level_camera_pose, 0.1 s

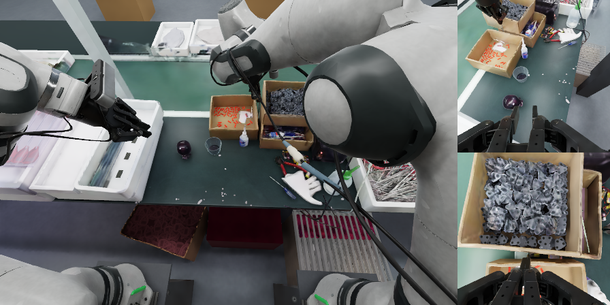R 107 574 600, 32 95 3, -2 4 -100, 2. L -242 440 345, 55 82 17, 30 0 -95, 25. Camera 702, -2 85 52, 100 2 0
R527643400532595503498504400002 L440610336555582517530500405025

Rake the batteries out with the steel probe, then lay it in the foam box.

R526643391532595499497500400000
